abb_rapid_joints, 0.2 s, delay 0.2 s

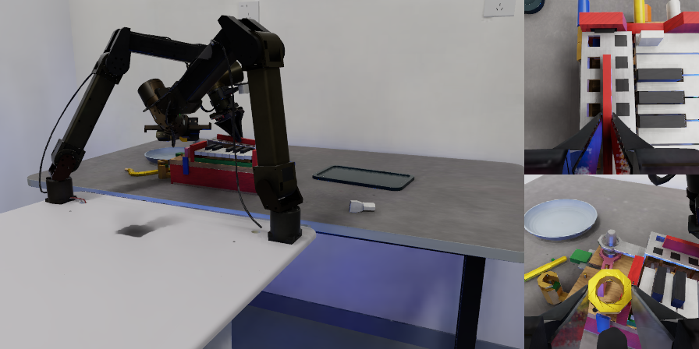R joints 77 99 60 1 51 30, 236 81 147, 86 29 -43, 33 -95 1, 34. L joints -36 120 109 -62 20 51, 348 -23 130, 0 -45 -89, -100 1 0, 7. Camera -817 -631 371, 88 40 -26, 41 -91 -1
T_ROB_R: MoveAbsJ [77.3,98.8,59.9,0.7,51.1,30.3], vmax, fine, tool0;
T_ROB_R: g_MoveTo 33.9;
T_ROB_L: MoveAbsJ [-35.7,119.9,109.4,-61.5,20.4,51.4], vmax, fine, tool0;
T_ROB_L: g_MoveTo 6.9;

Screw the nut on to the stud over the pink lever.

T_ROB_R: g_MoveTo 0.0;
T_ROB_L: MoveAbsJ [-34.8,117.9,104.9,-56.9,23.9,51.9], vmax, fine, tool0;
T_ROB_L: g_MoveTo 0.0;
